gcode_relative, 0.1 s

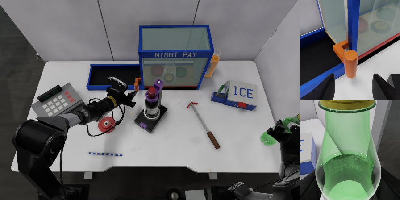R 259 -532 150, 84 -41 -37, -44 -90 -2, 56. L 435 99 112, 71 -48 -51, -55 -83 1, 44. Camera -4 -9 855, 47 2 -88, 2 -100 -1

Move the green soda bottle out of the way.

T1 G91 G1 X0.3 Y-0.2 Z-0.4 A0.0 B-0.3 C0.0 S51.0
T2 G91 G1 X-0.3 Y0.2 Z0.0 A0.0 B0.0 C0.0 S44.0
